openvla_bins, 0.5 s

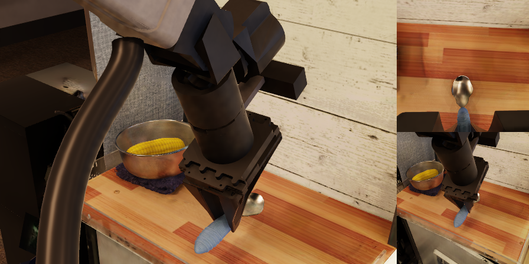R 30 99 614, 27 63 73, 80 28 -53, 16. Camera 408, 0 -89 -45

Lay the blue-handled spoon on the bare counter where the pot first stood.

128 128 129 129 128 127 0
